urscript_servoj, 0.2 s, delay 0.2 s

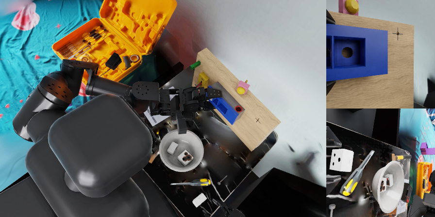R joints -24 -83 78 -105 -32 -29 39, 240 -223 66, -1 85 -52, 100 4 4, 44. L joints -29 44 -66 -105 -42 17 11, 527 30 166, 77 -63 0, 0 0 -100, 80. Camera 33 -205 1086, 30 34 -89, 75 -66 0
servoj([-0.4200, -1.4464, 1.3577, -1.8314, -0.5533, -0.5016, 0.6783]) # right
rq_move(148) # right
servoj([-0.5006, 0.7733, -1.1604, -1.8322, -0.7269, 0.2887, 0.1853]) # left
rq_move(60) # left

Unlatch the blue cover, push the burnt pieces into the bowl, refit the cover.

servoj([-0.3761, -1.4696, 1.3886, -1.8175, -0.6011, -0.5402, 0.6135]) # right
servoj([-0.4963, 0.7820, -1.1622, -1.8420, -0.7290, 0.2849, 0.1880]) # left
rq_move(160) # left
